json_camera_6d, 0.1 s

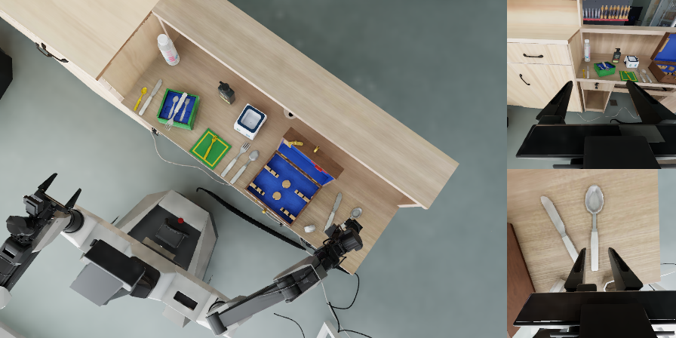R 338 235 1432, 39 -24 89, 68 73 -10, 36. L -606 48 1213, 52 -83 19, 85 51 -8, 91. Camera 1499, 0 -12 -99
{"right": {"position": [0.338, 0.235, 1.432], "rotation": [0.624, -0.641, -0.446, 0.679, 0.728, -0.096], "gripper": 0.036}, "left": {"position": [-0.606, 0.048, 1.213], "rotation": [0.035, -0.207, -0.978, 0.854, 0.514, -0.078], "gripper": 0.091}}

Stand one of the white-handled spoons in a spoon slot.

{"right": {"position": [0.336, 0.235, 1.456], "rotation": [0.631, -0.640, -0.439, 0.678, 0.730, -0.091], "gripper": 0.037}, "left": {"position": [-0.587, 0.035, 1.179], "rotation": [-0.069, -0.288, -0.955, 0.812, 0.540, -0.222], "gripper": 0.049}}
